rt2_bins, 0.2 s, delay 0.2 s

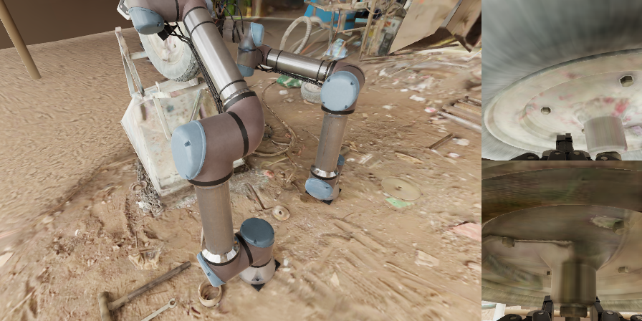R 596 49 762, 88 47 9, -11 2 99, 37. L 589 168 824, 71 -58 -40, -44 7 -89, 1. Camera -299 685 874, 55 -59 -59, -74 -68 -1

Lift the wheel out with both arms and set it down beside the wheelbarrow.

0 122 143 136 126 126 128 255 122 143 134 124 129 129 254
